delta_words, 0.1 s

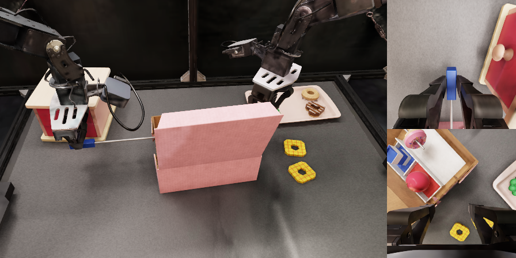R 142 429 484, -20 97 -10, 57 20 79, 53. L -233 460 451, 0 100 0, -16 0 99, 14. Camera 530, 0 69 73, 100 0 0

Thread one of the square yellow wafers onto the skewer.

R right 22 down 11 near 1 tipnear 4 cw 7 tipright 8 close 1 L right 0 close 14
